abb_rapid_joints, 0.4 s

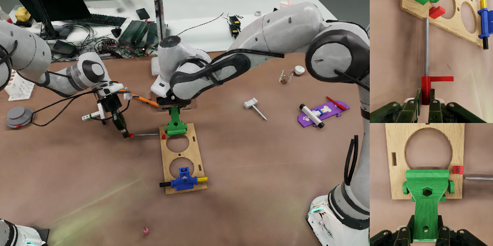R joints 24 39 27 -94 -24 129 -120, 470 -18 87, 3 -1 -100, -4 100 -1, 34. L joints -18 39 -8 -104 -29 110 73, 411 196 32, -63 -31 -71, -73 -6 68, 15. Camera -202 3 857, 62 -6 -79, -10 -99 0
T_ROB_R: MoveAbsJ [23.6,39.1,27.0,-94.1,-24.4,128.9,-120.3], vmax, fine, tool0;
T_ROB_R: g_MoveTo 34.4;
T_ROB_L: MoveAbsJ [-17.8,39.1,-7.8,-104.3,-28.9,110.4,73.0], vmax, fine, tool0;
T_ROB_L: g_MoveTo 15.0;

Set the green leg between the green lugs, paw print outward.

T_ROB_R: MoveAbsJ [24.3,37.9,26.7,-96.0,-27.3,131.4,-118.3], vmax, fine, tool0;
T_ROB_R: g_MoveTo 0.0;
T_ROB_L: g_MoveTo 0.0;
